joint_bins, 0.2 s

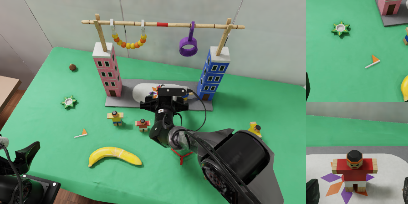R joints 50 120 -59 65 -41 -39, 409 -22 89, 86 13 -49, 16 -99 2, 80. L joints 1 1 -29 -2 69 -2, 99 302 240, 80 -1 -60, 2 -100 4, 100. Camera 10 -66 724, 49 11 -86, 21 -98 0

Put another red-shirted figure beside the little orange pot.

128 128 128 128 128 128 205 128 128 128 128 128 128 255
